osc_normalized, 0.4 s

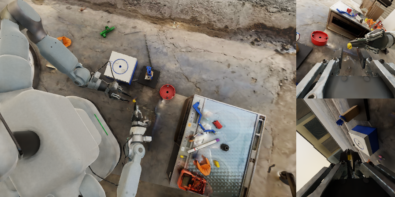R 301 -15 235, 50 81 -31, -59 6 -81, 8. L 278 34 259, 50 -78 -39, -65 -63 43, 34. Camera 319 -126 1253, 6 9 -99, 83 -56 0

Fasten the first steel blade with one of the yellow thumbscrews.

[0.000, 0.000, 0.000, 0.000, 0.000, 0.000, 1.00, 0.044, -0.072, -0.040, 0.000, 0.000, 0.000, 0.37]
